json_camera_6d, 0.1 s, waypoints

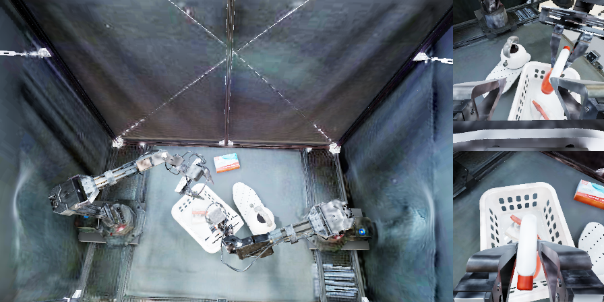R -46 279 1031, -43 -19 88, 80 -53 27, 19. L -76 153 1011, 68 64 37, -51 77 -39, 62. Camera 1261, 2 -45 -89
{"right": {"position": [-0.046, 0.279, 1.031], "rotation": [-0.419, -0.825, -0.378, 0.802, -0.532, 0.272], "gripper": 0.019}, "left": {"position": [-0.076, 0.153, 1.011], "rotation": [0.533, -0.077, -0.843, -0.507, 0.768, -0.391], "gripper": 0.062}}

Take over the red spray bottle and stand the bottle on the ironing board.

{"right": {"position": [-0.041, 0.247, 0.978], "rotation": [-0.412, -0.827, -0.384, 0.801, -0.529, 0.281], "gripper": 0.000}, "left": {"position": [-0.076, 0.154, 1.011], "rotation": [0.533, -0.075, -0.842, -0.508, 0.768, -0.390], "gripper": 0.062}}
